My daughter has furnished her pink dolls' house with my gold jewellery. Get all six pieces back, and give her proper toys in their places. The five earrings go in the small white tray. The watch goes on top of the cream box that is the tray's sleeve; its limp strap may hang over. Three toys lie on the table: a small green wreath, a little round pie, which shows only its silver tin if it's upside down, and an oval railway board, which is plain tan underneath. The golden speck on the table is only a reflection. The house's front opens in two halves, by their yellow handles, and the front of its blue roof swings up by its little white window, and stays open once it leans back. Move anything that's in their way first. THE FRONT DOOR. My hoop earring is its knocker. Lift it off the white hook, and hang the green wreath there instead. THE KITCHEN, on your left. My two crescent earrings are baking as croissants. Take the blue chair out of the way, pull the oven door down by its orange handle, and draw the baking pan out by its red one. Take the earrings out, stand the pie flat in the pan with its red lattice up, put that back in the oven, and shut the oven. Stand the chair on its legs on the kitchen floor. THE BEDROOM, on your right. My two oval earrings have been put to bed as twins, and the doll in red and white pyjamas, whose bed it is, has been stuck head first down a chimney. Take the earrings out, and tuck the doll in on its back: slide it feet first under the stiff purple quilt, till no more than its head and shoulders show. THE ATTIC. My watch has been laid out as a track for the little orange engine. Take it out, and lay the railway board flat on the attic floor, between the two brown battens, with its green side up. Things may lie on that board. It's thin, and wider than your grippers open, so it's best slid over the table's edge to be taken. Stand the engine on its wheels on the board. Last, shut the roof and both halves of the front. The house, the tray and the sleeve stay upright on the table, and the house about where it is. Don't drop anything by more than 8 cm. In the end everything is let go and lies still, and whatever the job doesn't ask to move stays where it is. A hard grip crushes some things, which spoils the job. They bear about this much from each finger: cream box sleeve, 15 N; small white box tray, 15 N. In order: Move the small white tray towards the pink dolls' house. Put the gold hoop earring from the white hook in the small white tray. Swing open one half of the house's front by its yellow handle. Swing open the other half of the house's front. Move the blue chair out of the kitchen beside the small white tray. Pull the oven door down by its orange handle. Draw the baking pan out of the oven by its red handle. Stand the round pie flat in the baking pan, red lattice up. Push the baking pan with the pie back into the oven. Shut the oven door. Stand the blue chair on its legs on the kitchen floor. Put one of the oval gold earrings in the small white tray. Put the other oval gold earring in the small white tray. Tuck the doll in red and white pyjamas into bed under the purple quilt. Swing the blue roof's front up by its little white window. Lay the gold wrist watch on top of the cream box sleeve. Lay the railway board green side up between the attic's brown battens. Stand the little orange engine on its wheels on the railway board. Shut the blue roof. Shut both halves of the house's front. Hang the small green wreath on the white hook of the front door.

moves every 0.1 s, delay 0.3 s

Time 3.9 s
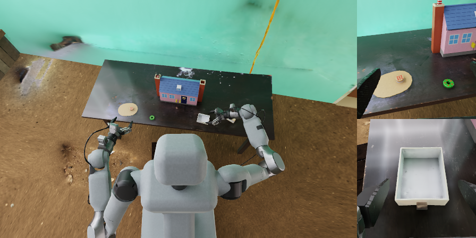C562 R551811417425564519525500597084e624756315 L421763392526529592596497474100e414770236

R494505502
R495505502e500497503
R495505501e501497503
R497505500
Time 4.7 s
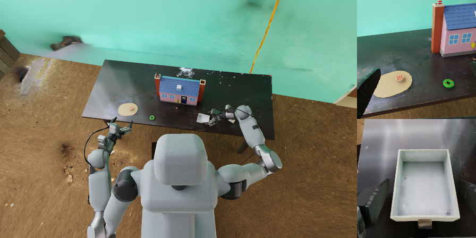C562 R547815418425564519525500597084e622757317 L421763392526529592596497474100e414770236

R500500500500500500494
R500500500500500500494
R499500500500500500494
R500501500500500500494
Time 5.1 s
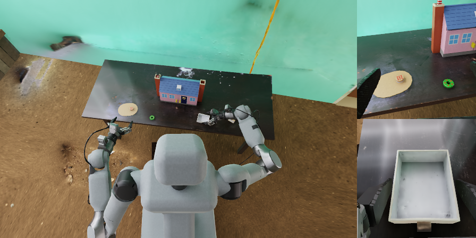C562 R547815418426564519525500597077e622757317 L421763392526529592596497474100e414770236

R500500500500500500494
R500500500500500500494
R500500500500500500494
R500500500500500500494
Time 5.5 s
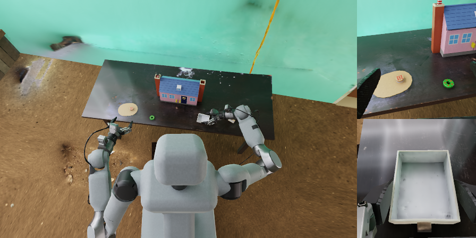C562 R546815418426564519525500597068e622757317 L421763392526529592596497474100e414770236

R500500500500500500494
R500500500500500500494
R500500500500500500495
R500500500500500500507
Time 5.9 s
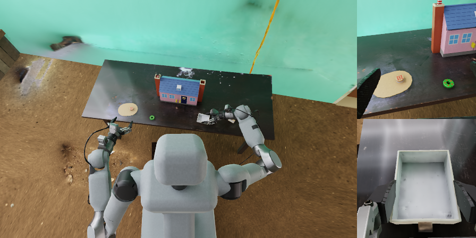C562 R546815418426564519525500597065e622757317 L421763392526529592596497474100e414770236

hold
hold
hold
hold
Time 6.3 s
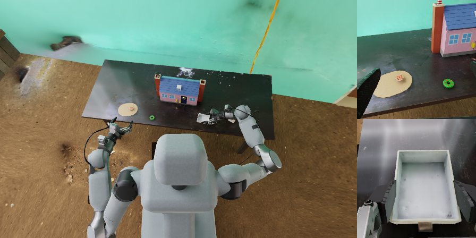C562 R546815418426564519525500597065e622757317 L421763392526529592596497474100e414770236

R490489499
R480478498
R469482497
R465491497
R462498495
R462500494
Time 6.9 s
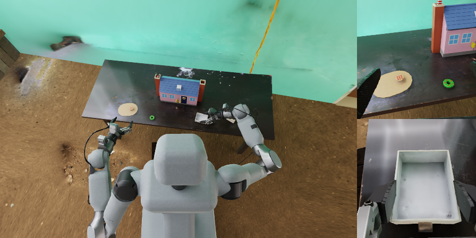C562 R540810418426565520526500597065e621758318 L421763392526529592596497474100e414770236

R463500494
R463500495
R463499495
R462498495
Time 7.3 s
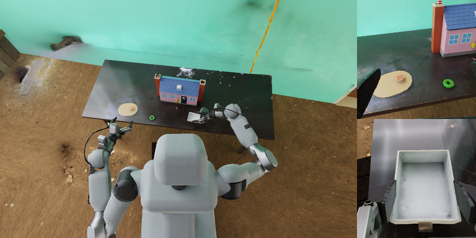C562 R525810417426564520526500597065e617761320 L421763392526529592596497474100e414770236

R463498495
R465499496
R468499496
R473499497
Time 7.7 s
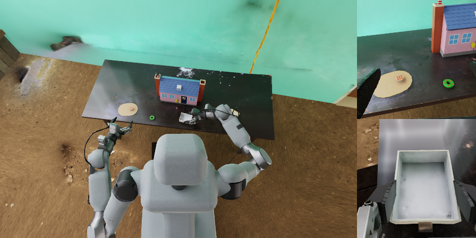C562 R509810416426564519525500597065e611765323 L421763392526529592596497474100e414770236

R478499497
R486499499
R491503499
R494507500
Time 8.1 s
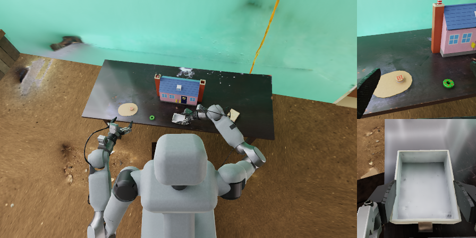C562 R499810415426564519525500597065e606768326 L421763392526529592596497474100e414770236

R494508499
R495509499
R496508499e501497503
R496508499e502496503
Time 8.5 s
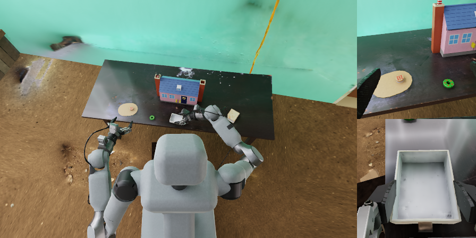C562 R496812415426564519525500597065e605769327 L421763392526529592596497474100e414770236

R498506499
R499504500
R499503500
R499502500500500500516
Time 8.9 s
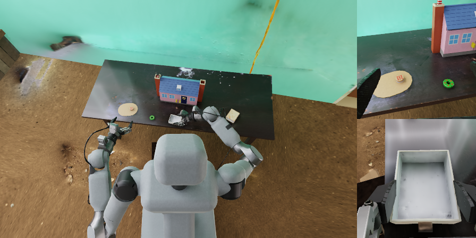C562 R495814415426564519525500597065e604769327 L421763392526529592596497474100e414770236

R499502500500500500516
R499501500500500500512
R500501499
hold
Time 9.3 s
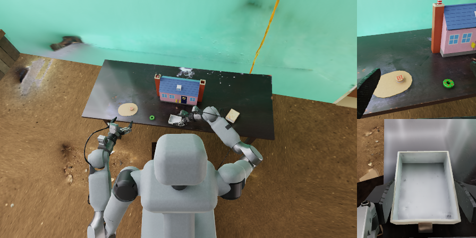C562 R494815415426564519525500597078e604769327 L421763392526529592596497474100e414770236

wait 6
R512488501501504501500
R525477501502508502500
R522478506505513503500
R510484509506515504500
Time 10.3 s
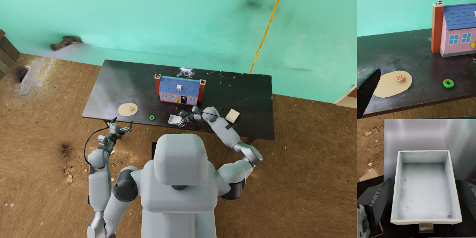C562 R496814415426564521527500596080e606769325 L421763392526529592596497474100e414770236

R501489506505515504495
R502490509505516504495e500511476
R500490508505516505494e498511477
R502492509505516504494
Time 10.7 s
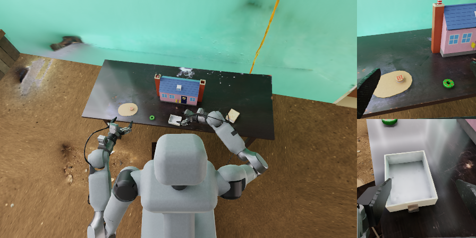C562 R503806420431558544550493586078e609772313 L421763392526529592596497474100e414770236

R501491509505516505494
R501491509505516505494
R503492509506516504494e485515481
R502492509506516504494e485513484
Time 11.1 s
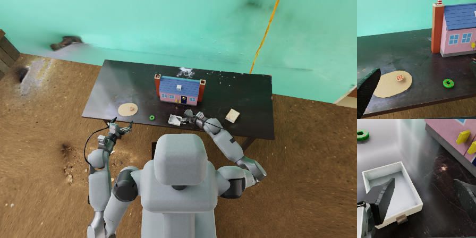C562 R504803424440551562567491573071e606777306 L421763392526529592596497474100e414770236

R501493508505516505494
R499493508504516505494
R501493510505516504494
R502491511506516504494e473513492
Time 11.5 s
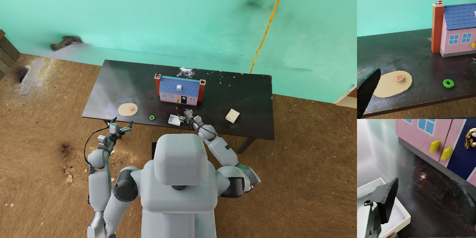C562 R506800429455541579584489553063e598784299 L421763392526529592596497474100e414770236

R503494510505516505494e473511494
R501496510504516504494
R501496510504516504494
R501495510505516504494
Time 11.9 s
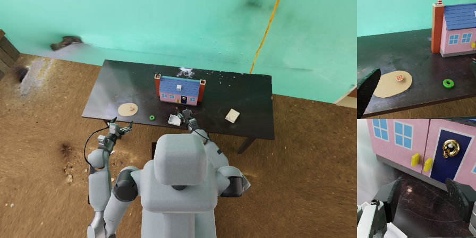C562 R509796434477531592596491527054e583791294 L421763392526529592596497474100e414770236

R502496510505516504494e473505508
R501497510505516504494e476503515
R500494512505516503494
R499493512505516504495
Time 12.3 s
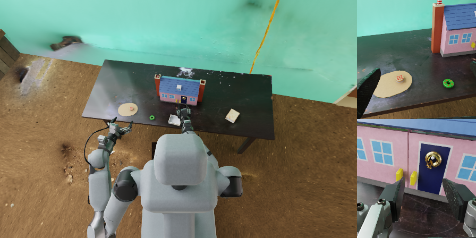C562 R511794437496524597600495505047e571794295 L421763392526529592596497474100e414770236

R499496508503509503500e485499514
R499501504e503498511
R501499503
R499498501
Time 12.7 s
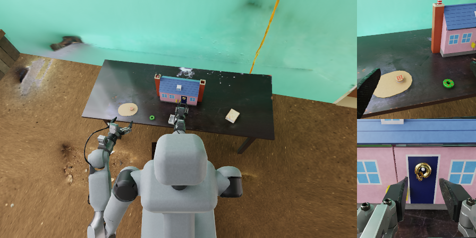C562 R511791441515518597599501485041e561795299 L421763392526529592596497474100e414770236

R499498501
R499498501
hold
hold
hold
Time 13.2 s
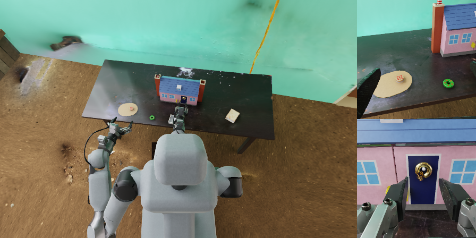C562 R512791442515518597599500485041e562794301 L421763392526529592596497474100e414770236

hold
R501501506
R502501511
R503500511e513495520
R503500509e517493522
R501499509
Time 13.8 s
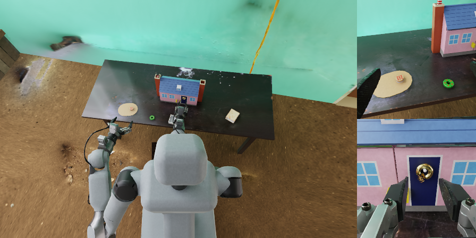C562 R512792444515518597599500485041e563794304 L421763392526529592596497474100e414770236

R500501507
R501502507e510494515
R501501505e513493517
R501498505
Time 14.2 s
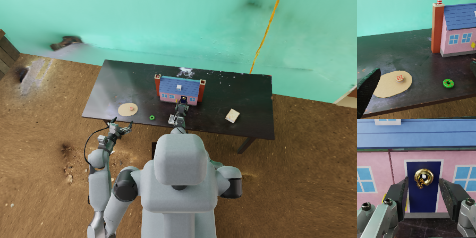C562 R512792447515517597599500485041e567792309 L421763392526529592596497474100e414770236

R499500504
R500501503500500499494
R500501501500500499494e505497506
R500500500500500500488e505497505
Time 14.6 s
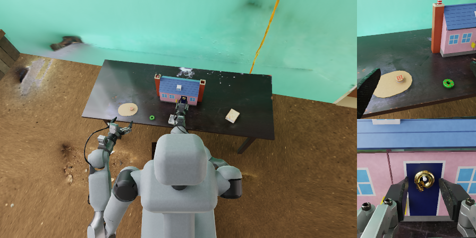C562 R513792449515517597599500485041e569791313 L421763392526529592596497474100e414770236

R500499501500499500488
R500500500500500500488
R500499500500500500488
R500500500500500500488
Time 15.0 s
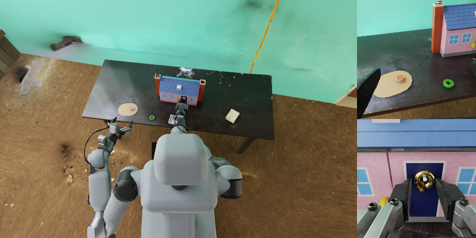C562 R513792449515518597599499485026e570790315 L421763392526529592596497474100e414770236

R500500500500500500488
R500500500500500500494
R500500500500500500494
R500500500500500500494
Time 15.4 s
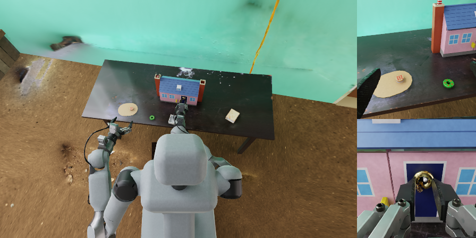C562 R513792449515518597599499485023e570790315 L421763392526529592596497474100e414770236

R500500500500500500504
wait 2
R500496496
R500493491
R498491484
R497491480e511498499
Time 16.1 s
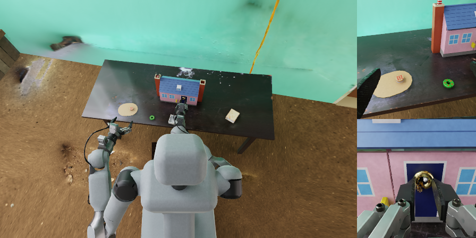C562 R513791448515517597599499485023e571790314 L421763392526529592596497474100e414770236

R494498473496496500500e518498495
R491503468493493500500
R493504474494494500500
R492509475492493500500
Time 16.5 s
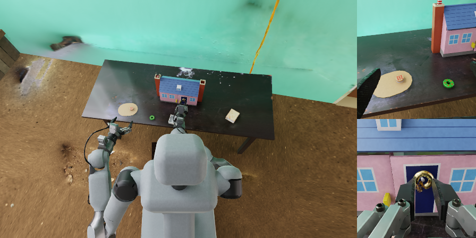C562 R512789441514520597599499486023e574790313 L421763392526529592596497474100e414770236

R492515472487490500500
R492516469486489500500e523495493
R493513470487489500500e524493498
R492513472488489499500
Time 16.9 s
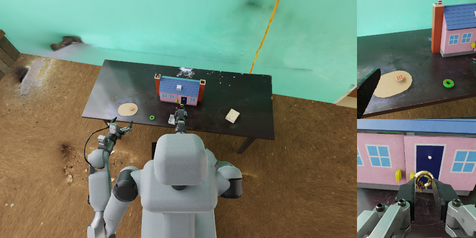C562 R508794430502534594600497499023e581789309 L421763392526529592596497474100e414770236

R492509477490491500500
R495509482491493500500
R497510491495496500500e517489514
R499511498498498500500e518486519
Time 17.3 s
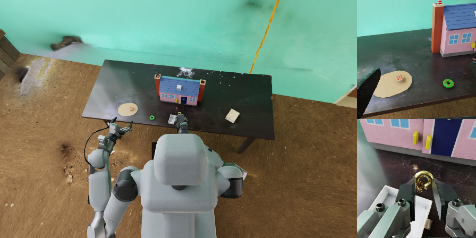C562 R504801419489551585599499514023e589787308 L421763392526529592596497474100e414770236

R499511501
R498510499498499499500
R499509499e508492511
R499507500499499500500e510490514
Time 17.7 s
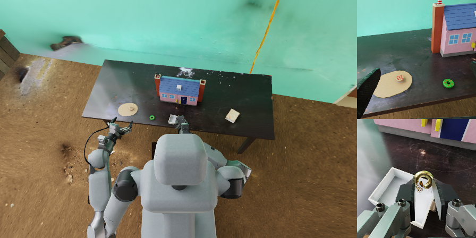C562 R503805416485555582598500518023e594783311 L421763392526529592596497474100e414770236

R500507501
R499507500
R499505501
R500504501e506492511
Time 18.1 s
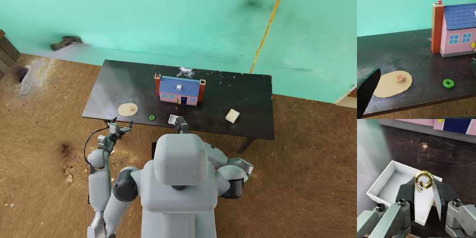C562 R502808416484557581598500519023e596781314 L421763392526529592596497474100e414770236

R500502501499499500516e506492511
R501500502500499499516
R500499501500500500512
hold
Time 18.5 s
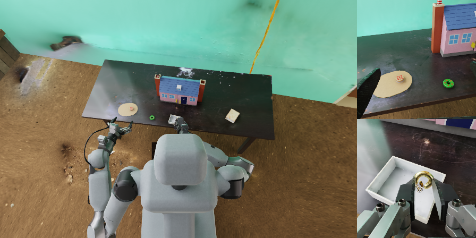C562 R502810416484557580598500520026e597780315 L421763392526529592596497474100e414770236

hold
hold
hold
hold
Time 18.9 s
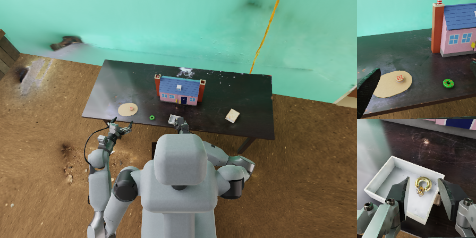C562 R503809416485559580598500519038e595780318 L421763392526529592596497474100e414770236

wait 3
R501485503498502500500
R503469507495505500500
R500467524494508500494
R500480535493509500494e470493540
R501491529494507500494e485485537
R504491529495507499488
R500495527494507499489
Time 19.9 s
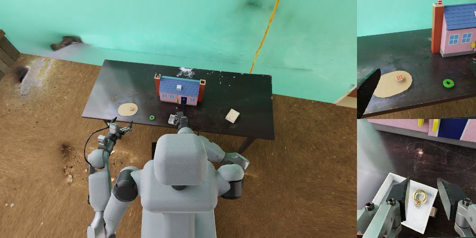C562 R503802422491567574599502510034e588780324 L421763392526529592596497474100e414770236

R501493528494507499493e482483532
R503496518497505499500e498479527
R504494517499504499500
R502499513496503499500
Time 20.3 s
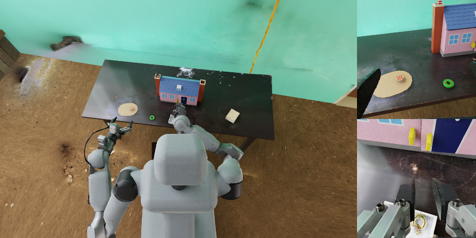C562 R504800432498574568600502501022e581776336 L421763392526529592596497474100e414770236

R501497514497503499500e497481521
R501496513498503500500e502477522
R504496512499503499500
R503497510499503499500
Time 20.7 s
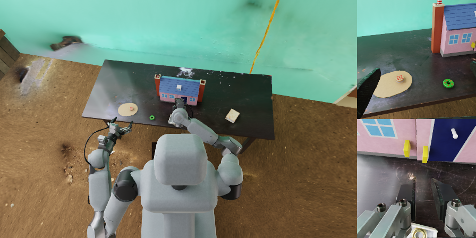C562 R504799437502576564600502496022e579770344 L421763392526529592596497474100e414770236

R500498508498502499500e501481516
R500497509498502500500e504475519
R504495511
R502499505
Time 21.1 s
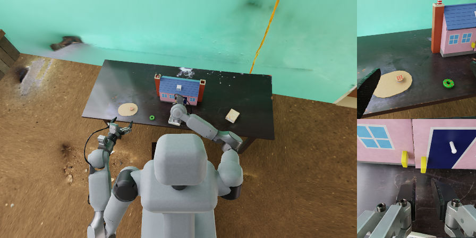C562 R504799441504579561600501492022e580763350 L421763392526529592596497474100e414770236

R501500501e501493504
Re501494504
R501498502
hold
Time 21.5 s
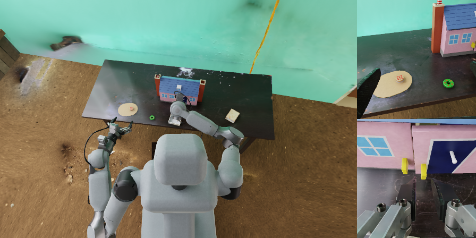C562 R505798442505579561600501491022e580759353 L421763392526529592596497474100e414770236

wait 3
R501505504
R501509507499500499500
R503509506e504486509
R500506505e506482510
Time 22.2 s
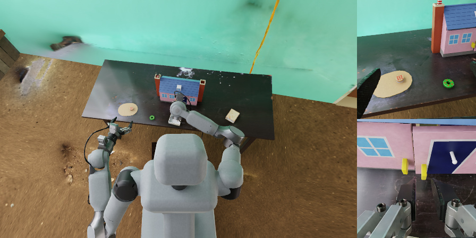C562 R505798443505578562600501491022e581757354 L421763392526529592596497474100e414770236

R503504507
R502506505
R502506504
R501505504e503489506
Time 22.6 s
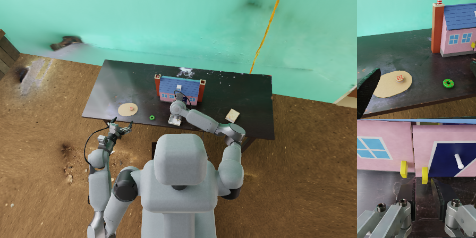C562 R505802446506579561600500491022e582753357 L421763392526529592596497474100e414770236

R500505503e503487507
R502502503501500499494
R501501501500500500494
R501500500500500500489
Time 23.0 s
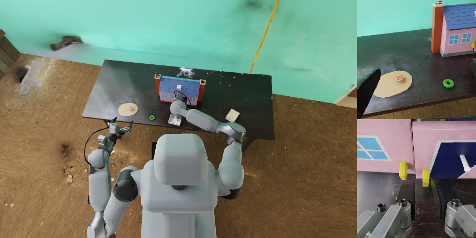C562 R505803447506579561600500491022e582752357 L421763392526529592596497474100e414770236

R501500500500500500491
R501500500500500500492
R500500500500500500495
R500500500500500500495
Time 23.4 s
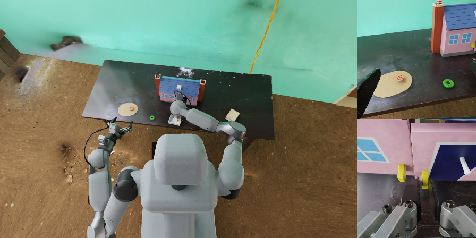C562 R506804447506579561600500491009e583750358 L421763392526529592596497474100e414770236

R500500500500500500495
R500500500500500500495
R500500500500500500504
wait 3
R501500491499492500500
R502500482499484500500
R503499477499481500500
R505499477499481500500
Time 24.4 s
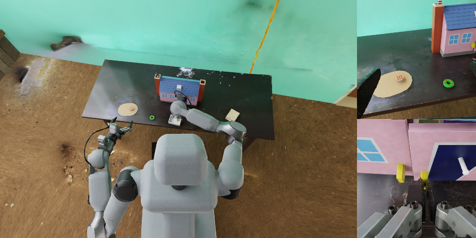C562 R506804446503579561600500496007e586750357 L421763392526529592596497474100e414770236

R507499478499481500500e539475491
R508499479499481500500e538469492
R510499480499481499500
R511499480499481499500
